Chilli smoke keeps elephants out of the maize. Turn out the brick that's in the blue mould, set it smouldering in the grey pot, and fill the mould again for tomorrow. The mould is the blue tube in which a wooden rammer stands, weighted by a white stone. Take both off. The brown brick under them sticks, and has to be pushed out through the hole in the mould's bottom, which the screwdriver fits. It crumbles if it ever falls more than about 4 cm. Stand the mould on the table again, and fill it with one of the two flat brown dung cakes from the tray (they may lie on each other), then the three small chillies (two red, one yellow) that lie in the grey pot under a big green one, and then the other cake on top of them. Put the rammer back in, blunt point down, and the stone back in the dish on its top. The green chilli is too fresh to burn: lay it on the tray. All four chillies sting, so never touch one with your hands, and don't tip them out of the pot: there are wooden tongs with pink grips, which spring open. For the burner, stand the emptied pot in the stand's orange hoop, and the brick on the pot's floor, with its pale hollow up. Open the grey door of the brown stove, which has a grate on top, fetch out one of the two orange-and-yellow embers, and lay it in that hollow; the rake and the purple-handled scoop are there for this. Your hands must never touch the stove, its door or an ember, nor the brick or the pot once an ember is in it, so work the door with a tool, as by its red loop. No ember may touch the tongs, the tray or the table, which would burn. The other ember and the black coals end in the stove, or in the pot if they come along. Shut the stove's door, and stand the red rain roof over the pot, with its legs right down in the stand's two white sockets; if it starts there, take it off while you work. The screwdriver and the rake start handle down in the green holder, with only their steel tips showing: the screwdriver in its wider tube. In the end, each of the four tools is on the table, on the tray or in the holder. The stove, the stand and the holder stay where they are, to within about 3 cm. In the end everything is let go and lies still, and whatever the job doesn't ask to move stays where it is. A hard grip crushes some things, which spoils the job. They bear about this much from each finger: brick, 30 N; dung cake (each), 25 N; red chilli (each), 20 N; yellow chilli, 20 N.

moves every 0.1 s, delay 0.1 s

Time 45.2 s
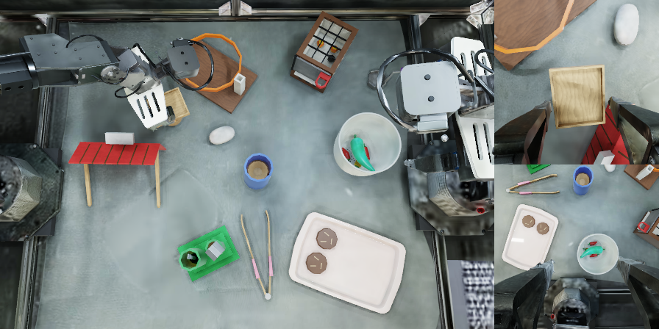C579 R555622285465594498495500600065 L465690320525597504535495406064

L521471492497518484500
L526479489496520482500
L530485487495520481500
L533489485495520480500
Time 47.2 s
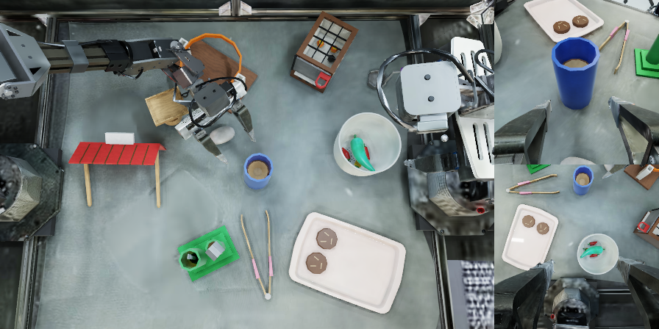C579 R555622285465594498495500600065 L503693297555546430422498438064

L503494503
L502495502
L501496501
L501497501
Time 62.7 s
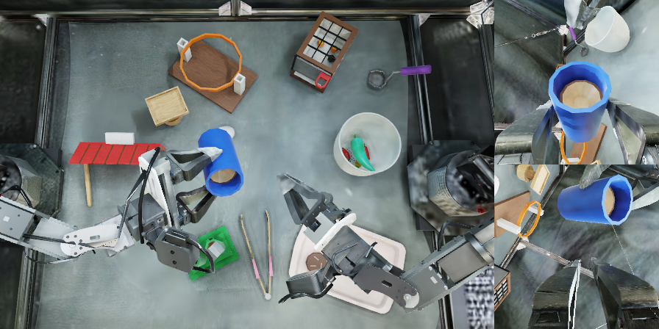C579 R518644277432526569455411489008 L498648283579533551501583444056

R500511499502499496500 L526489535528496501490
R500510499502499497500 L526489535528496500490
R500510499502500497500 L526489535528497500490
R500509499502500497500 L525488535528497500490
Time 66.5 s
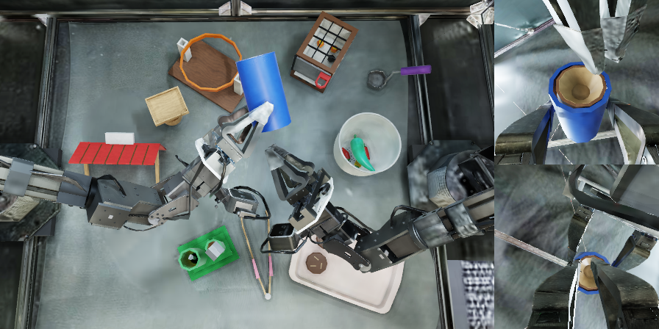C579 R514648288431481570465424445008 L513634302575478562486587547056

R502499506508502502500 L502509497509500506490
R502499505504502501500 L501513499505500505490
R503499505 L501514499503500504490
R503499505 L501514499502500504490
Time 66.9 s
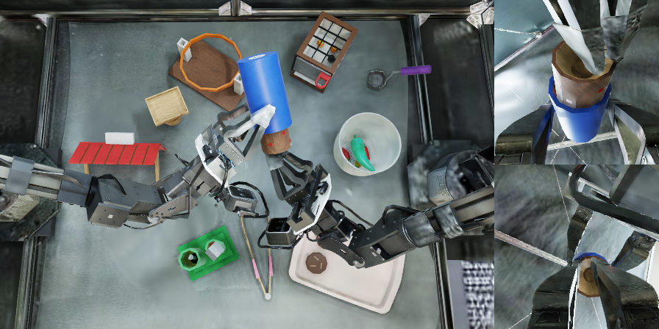C579 R513648288432474568466429439008 L513633302576475560485583554056

R502500505493501498500 L500518501494500502490
R502501505485502497500 L499522504486500499490
R503499502480501496500 L499522503481500497490
R503497497478501496500 L500521501480501497490
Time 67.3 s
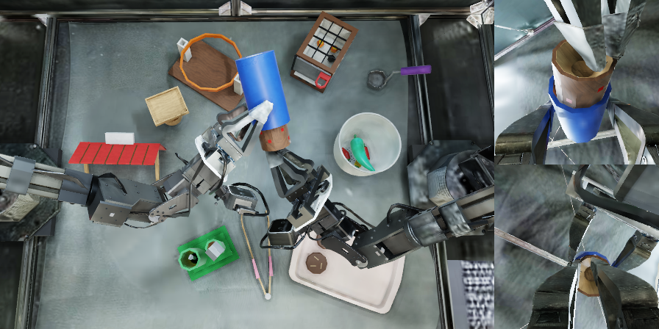C579 R514649289431484571462424446008 L512636304574479564486588545056

R503497490478501496500 L501518499480501497490
R503497485479500496500 L502515498480501496490
R503496482480500497540 L501511497481501495490
R503496482481500497540 L501507496482501494490
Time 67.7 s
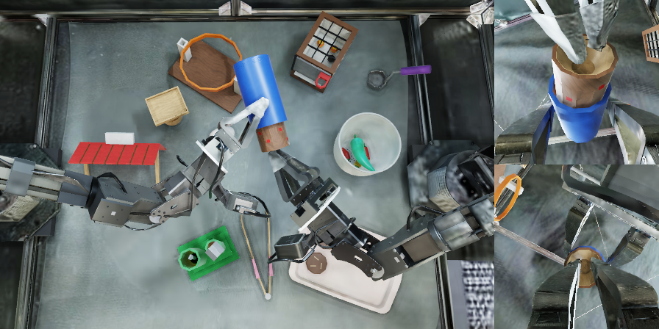C579 R515650286432506573456417466014 L512644306574492567489597523056

R503494485481500498540 L501505496483501494490
R502493487482500498522 L501504495483501494490
R501493491488500499509 L501500494489501495490
R499493494494500500500 L501497495495501497490
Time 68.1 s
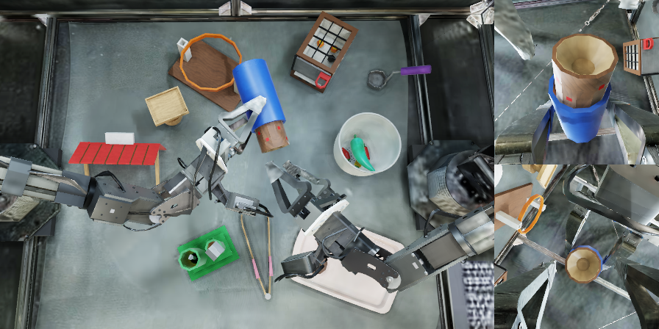C579 R517651282433524570452414483061 L512648306573501568495600503056

R499493497497500501500 L502495494498502498490
R498494497 L502495495
R498494498 L502495494
R498494498 L501495495
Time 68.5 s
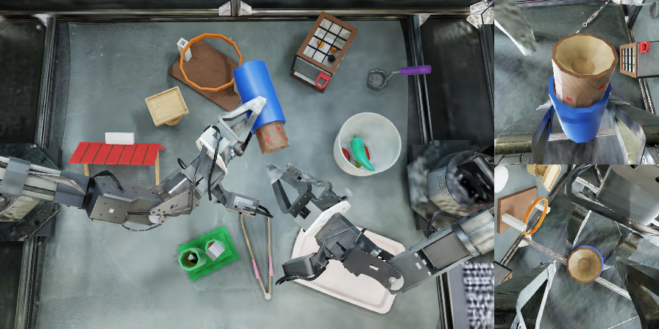C579 R517650281433526570451414486061 L512648306573503568496600501056

R499494498 L501495496
R499496498 L501496497
R500498499 L501499499
hold
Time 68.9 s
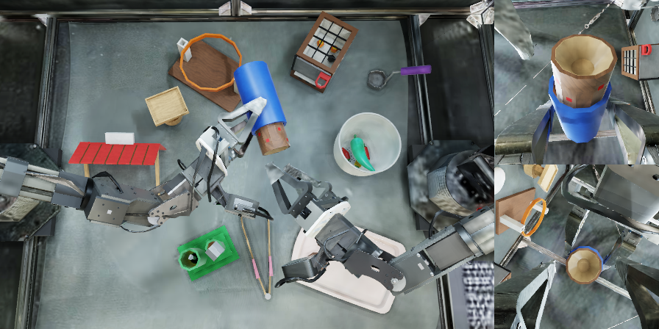C579 R517649281433526569452413487061 L512647305574502567497600500056

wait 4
R499500503
R498499507
R498499510
R498499513
R498501515
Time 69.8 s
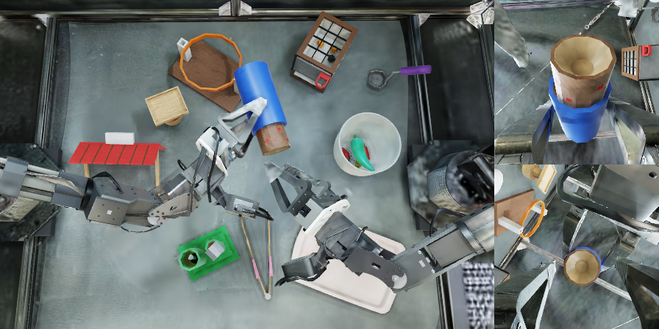C579 R516648282432527568453413487061 L512647305574502567497600500056

R498501515
R499502515
R500504516
R499504516
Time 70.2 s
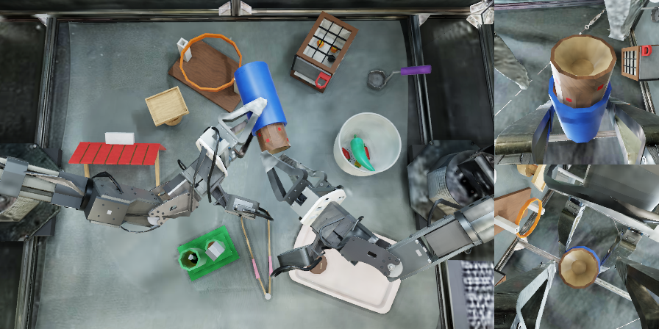C579 R514647285432526568453412487061 L512647305574502567497600500056

R500504516
R500504514
R500505513
R501505510
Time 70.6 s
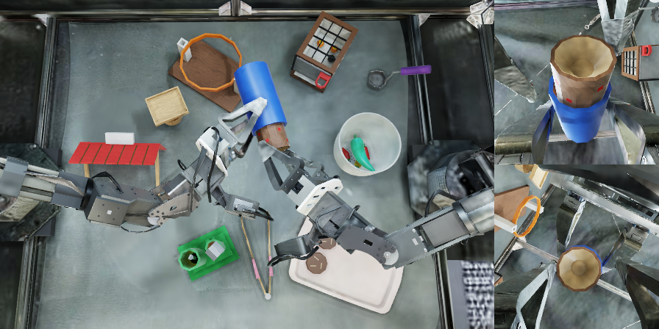C579 R513647289432526568453412487061 L512647305574502567497600500056

R502505507
R502504504
R502504505
R502504504501500499492
R502504503501500499492
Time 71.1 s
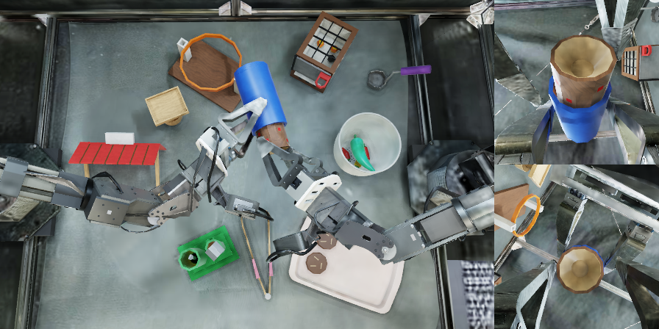C579 R513647290432526569453413487060 L512647305574502567497600500056

R502502503500501499484
R501501501500501500484
R501501501500500500487
R500500500500500500491
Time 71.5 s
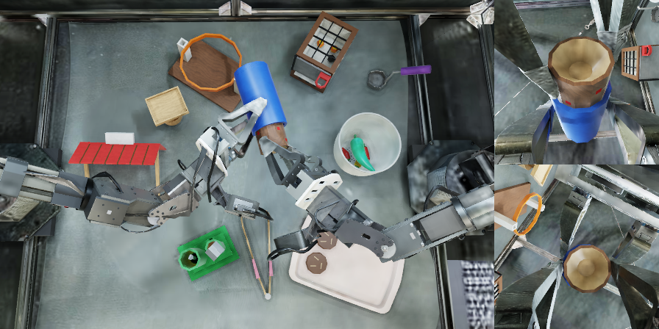C579 R514648291432526569452413486045 L512647305574502567497600500056

R500500501500500500492
R500500500500500500492
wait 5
L499500503
L498500507
L497500511
R500500500 L495501514
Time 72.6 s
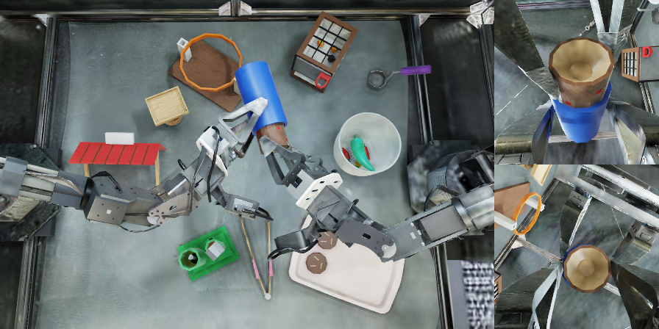C579 R514648291432526569452413486045 L513646305575502566498600500056

L494501517
L493501519
R500500498 L492501521
R500500497 L492501521
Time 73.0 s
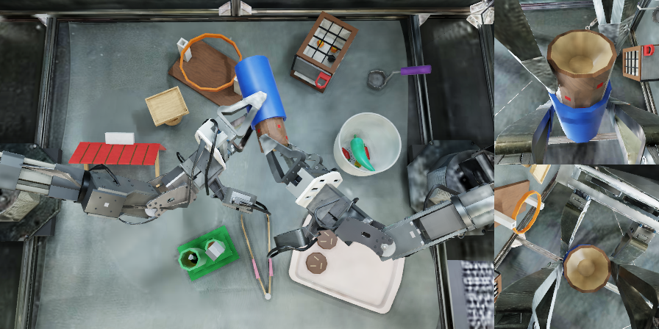C579 R514648292433526569452413486045 L512646308576502565498600500056

R501499494 L491501524
R501500491 L491501526
R502499487 L490502528
R503499484 L489502528
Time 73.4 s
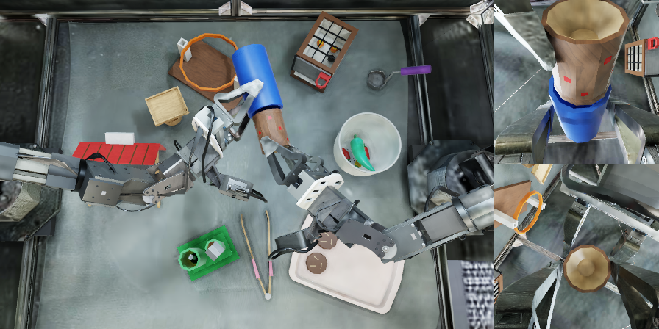C579 R515648290433527569452414487045 L510645314575501566499600500056

R501498488 L492506519
R498497492 L495508510
R498497497 L497508505
R498497498 L497509504
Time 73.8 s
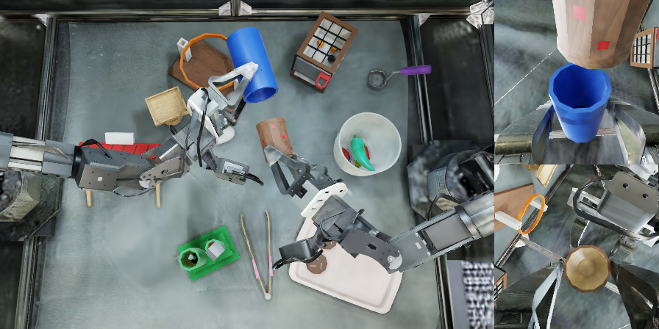C579 R516648288433527569451414487045 L509645318575500566499600501056

R497498498 L496508504
R497497498 L496509504
R498498498 L497506504
R498498498 L498504503
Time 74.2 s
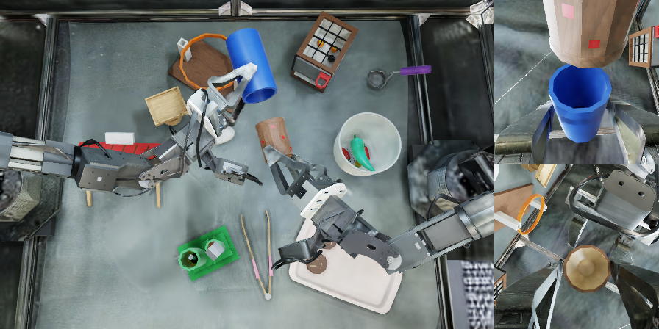C579 R515648287433527569452414487045 L509646318575501566498600500056

R499499498 L499504501
L500503501
L500502501
L500502501
L500502500
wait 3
R504508500495508507490 L503510497491498495490
R509514499489516514490 L506519494482496490490
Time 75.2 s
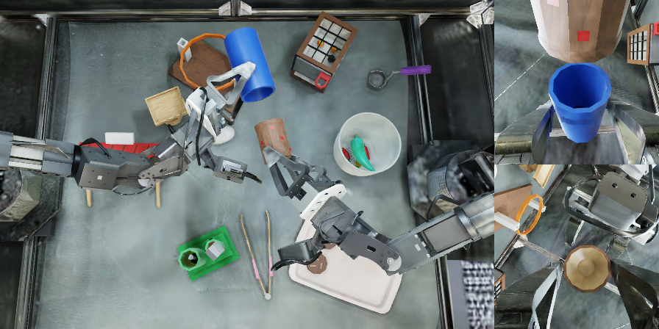C579 R515648287433526570453412488045 L508647319574502567499600498056

R513520498487520517490 L509523491477495487490
R514521498487521517490 L512521486476495486490
R514521499487521517490 L512521485475495485490
R514521499487522517490 L512522486475494485490
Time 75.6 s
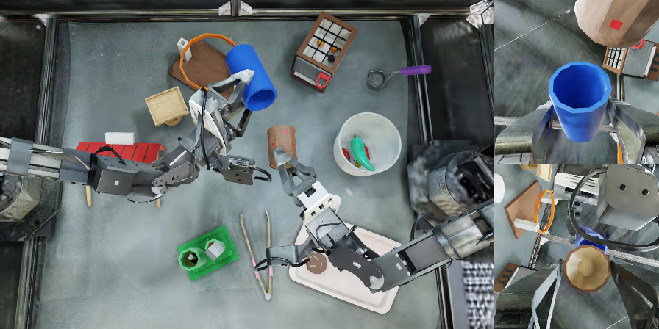C579 R519654286445526580474404513045 L509656318569511571515595471056

R514521499487522517490 L512522487475494485490
R514521499486522517490 L513522487475494485490
R515521499486521518490 L513522486475493484490
R515522499486522518490 L513523485476492484490
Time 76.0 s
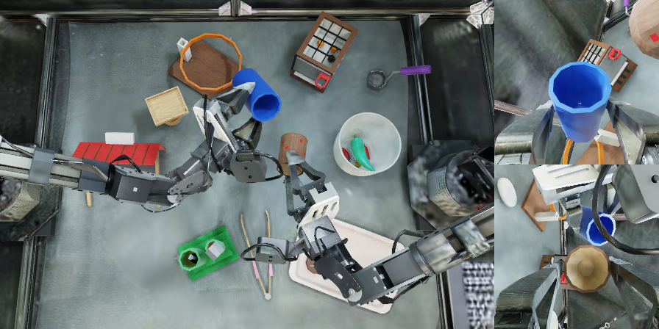C579 R523662286462530587502406534045 L512666316565521573536576446056

R515522499486522517490 L513522485476492485490
R515521499486522517490 L513522485476492485490
R515521501486522517490 L514521485476491485490
R515521501486523517490 L514523484477490485490
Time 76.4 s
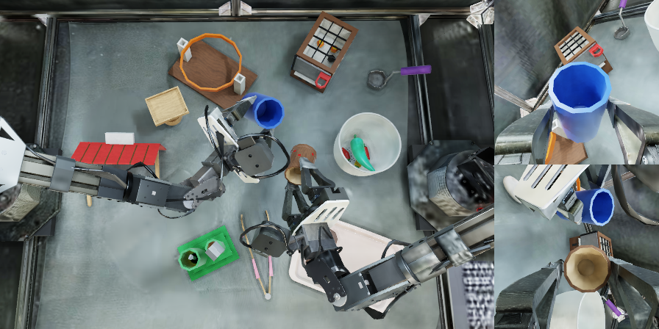C579 R528669284476539589534418546045 L514676313560531573556549433056

R515522502486523517490 L514522484477490485490
R515522502486523518490 L513522484478490485490
R515522501485522517490 L512521486481492487490
R514522500485522517490 L511520487484493489490
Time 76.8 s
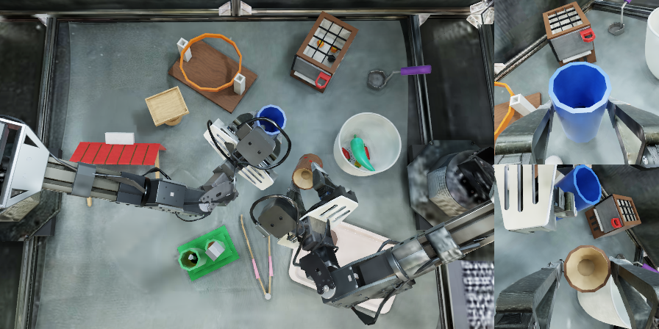C579 R533677283490551585564438545045 L517686310556541572573517434056

R514521500485522518490 L510519489490496492490
R515520500485522518490 L508518491494498495490
R517520501485522518490 L507514492498501498490
R518520502485522518490 L507511493
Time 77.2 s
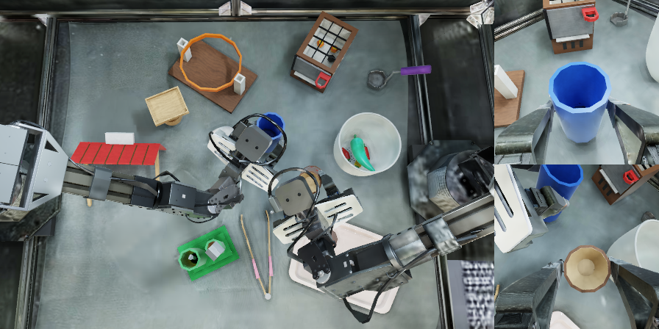C579 R536685282498567574589467532045 L518695308553546571579502439056

R518521502485522517490 L507507493500503499490
R518521501485521517490 L505509494
R516521501487518514490 L504509494
R514521501489515512490 L503508494
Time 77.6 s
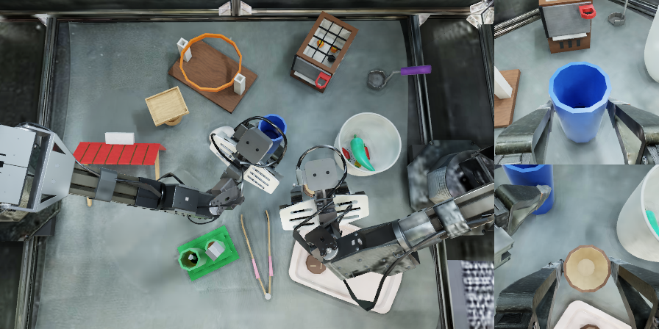C579 R540692281499578563598490514045 L520696308555544571579501438056

R512522502493510507490 L502507494
R510521503495507503490 L502508494
R508518504498503500490 L502508494
R508518505 L502507494
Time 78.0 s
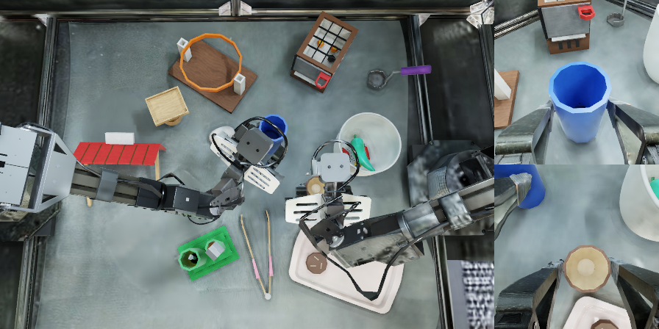C579 R541699280497583556600502503045 L520696308556543571578501438056

R508513505 L501508494
R508508505 L501508494
R507505505 L501508494
R508504506 L501508494
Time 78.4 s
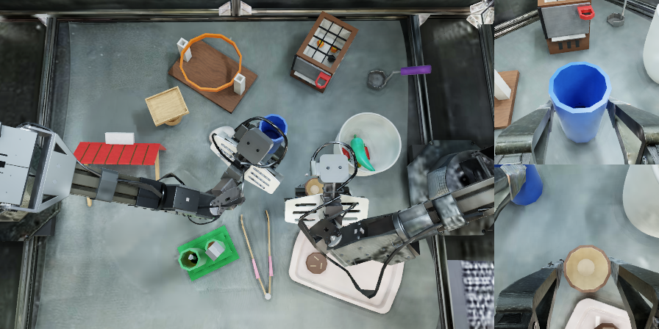C579 R541701280497583556600502503045 L520696308556543571578501438056

R508504505 L501508494
R507503504 L501508494
R504502502 L501508494
R502501501 L501508494
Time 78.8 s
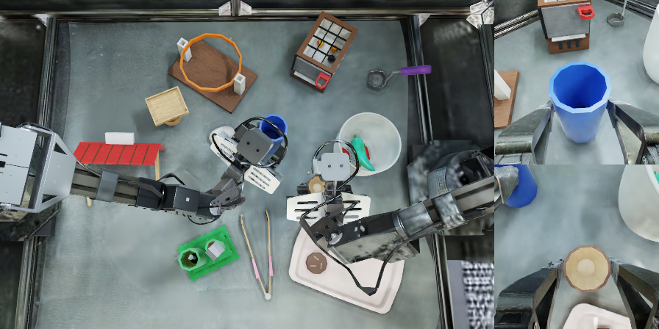C579 R543702281499583556600500502045 L520696308556543571578501438056

L501508494
L501508494
L501508494
L501508494
L501508494
R501500500499501500518 L501505497
R501500500499500500518 L500502501
R500500500500500500512 L501502500499501501514
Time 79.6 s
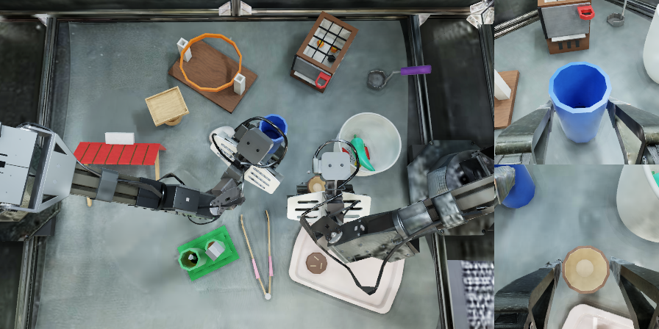C579 R544702282500583556600499501060 L520696308556543571578501438056

R498499499 L500503499499501501510
R498499498 L500502499500501501507
R498498498
R498499498
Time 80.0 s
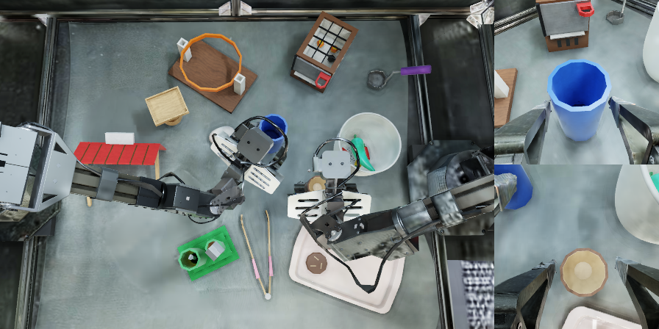C579 R544702282500583556600499501061 L520697308556545570578500438064

R498499498
R499489498500498500500 L495496495498505503500
R498479497499497500500 L491492491495510505500
R498474494498491500500 L488482488492512507500
R498476492497486499500 L487477488491512507500
R499481488496479497500 L483475488489511509500
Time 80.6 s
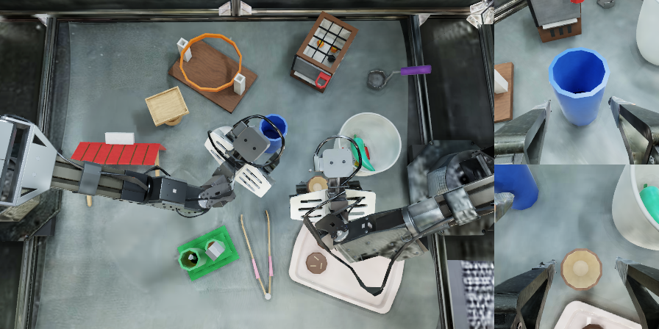C579 R544696282498583556600497509061 L516696305559554560571503429064

R501486486496474496500 L479475488488510511500
R503490486496471495500 L469474492488508511500
R503492485496470495500 L461474495488507511500
R503495485496470494500 L450476501488506511500
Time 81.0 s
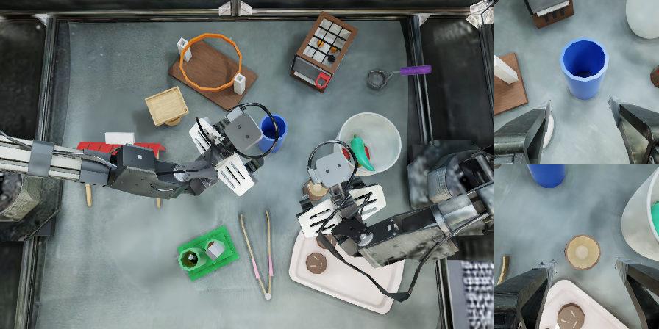C579 R544691276484586548589491546061 L505688302554572544559505419064

R503497485496470494500 L443477503489506511500
R503499484495470494500 L437479506489505511500
R503501484495470495500 L434480506489505511500
R503502484495470495500 L434481506490504511500
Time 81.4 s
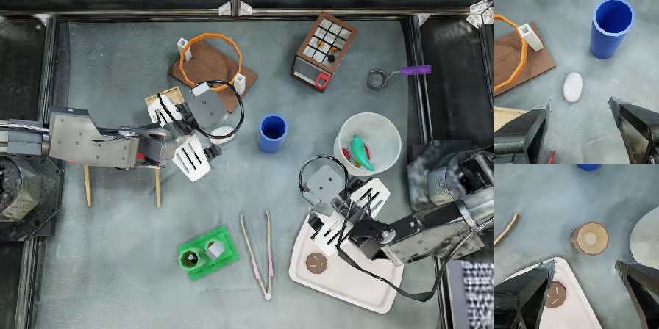C579 R545690271475590536563487576061 L483681304545584531551505414064

R504503484495470494500 L434482506490504511500
R504505484495470494500 L434483505490505512500
R503506484495471494500 L434483506490505512500
R503508485494472494500 L434483506491506512500
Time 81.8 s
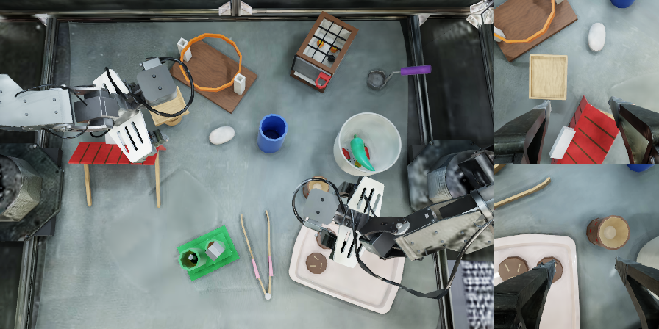C579 R546691266471593523531486594061 L461674307535592521545503411064

R503508486494472494500 L435483506491506512500
R503510487494472494500 L459490503493503508500
R503512486494472494500 L484497500496501503500
R503514485494473494500 L500500497
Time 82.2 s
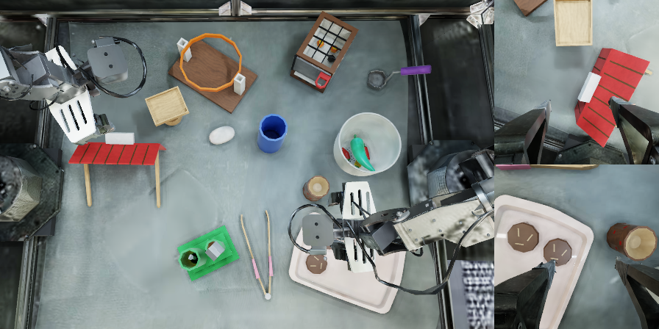C579 R547693261473596507490490599061 L441669310524596512541501409064

R503516485494473494500 L503501497
R503519485495473493500 L503501498
R503519486495473493500 L503501498
R501513491496485496500 L503501498
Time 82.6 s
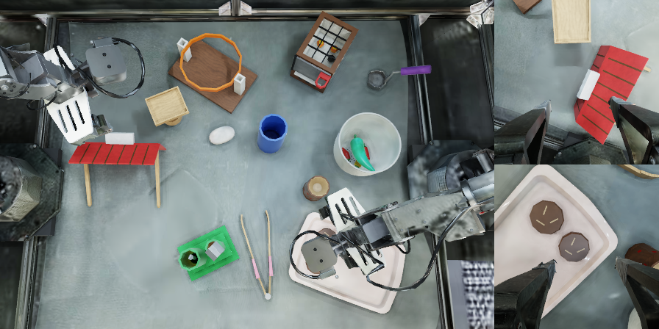C579 R549699255482598493448497585061 L441669309524597510540500408064

R499506495497496499500 L503501499
R498502498 L502501500
R498501499
R498501500
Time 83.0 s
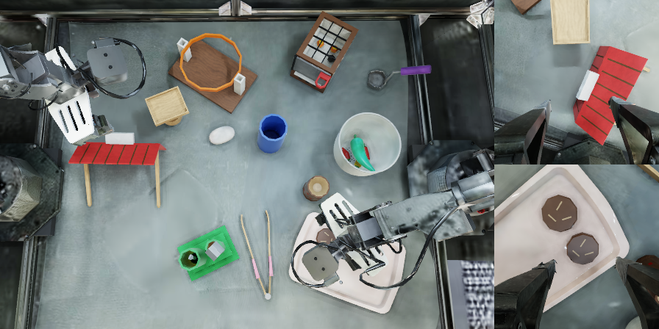C579 R549700254484598490444499583061 L441670309524597510540500408064

R498501499
R498501500
hold
hold
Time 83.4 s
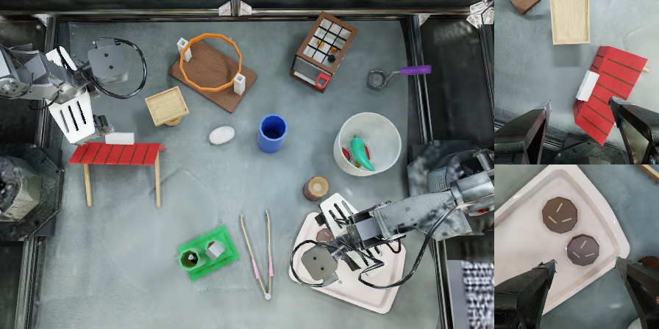C579 R549701254483598490444499583061 L441670309524597510540500408064

hold
hold
R500506500
R499512500500501500500
R500516500
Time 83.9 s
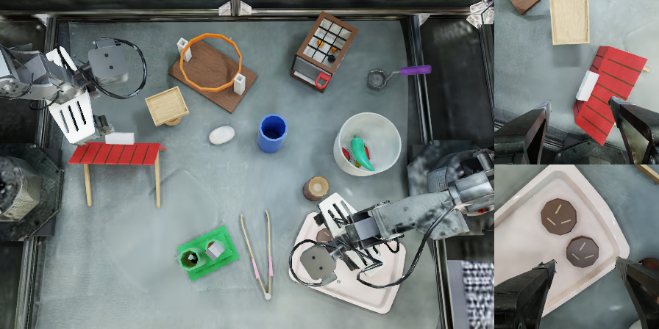C579 R548702254483598489445499583061 L441670309524597510539500408064

R501518501
R502517501
R502516501
R502515500
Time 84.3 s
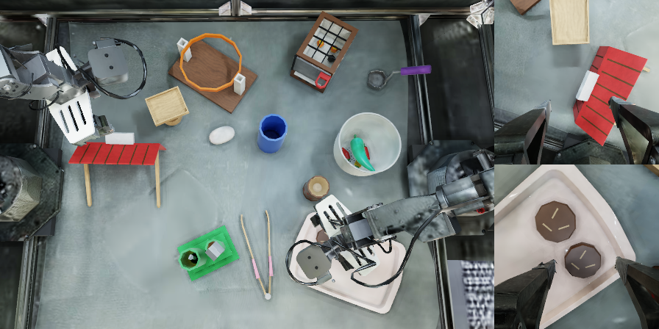C579 R547707254483598489445499584061 L441670309524597510539500408064

R503514501
R503509501
R503504501
R504503501
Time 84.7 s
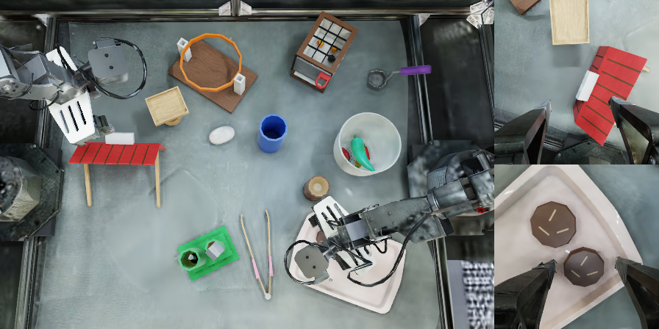C579 R547711254483598489446499584061 L441670309524597510539500408064

R503502501
R503501501500501499492
R503501501500501499492
R503501501500500499484
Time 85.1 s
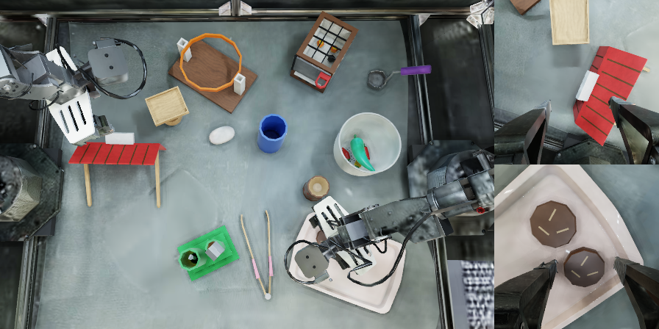C579 R548711254483598489446500584054 L441670309524597510539500408064

R502501501500500499484
R500500500500500500486
R500500500500500500492
R500500500500500500492
